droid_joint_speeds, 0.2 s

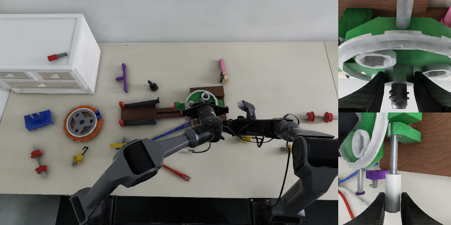R joints -3 107 -38 81 49 -71, 297 -149 64, 21 73 -65, 5 -68 -74, 15. L joints -60 132 -100 53 53 87, 380 -77 92, 70 6 -71, -8 100 0, 30. Camera -11 4 989, 37 5 -93, 2 -100 -4

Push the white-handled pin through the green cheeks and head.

[0.00, 0.01, -0.01, -0.01, 0.00, 0.01, 1.00, 0.00, 0.00, 0.00, 0.00, 0.00, 0.00, 1.00]
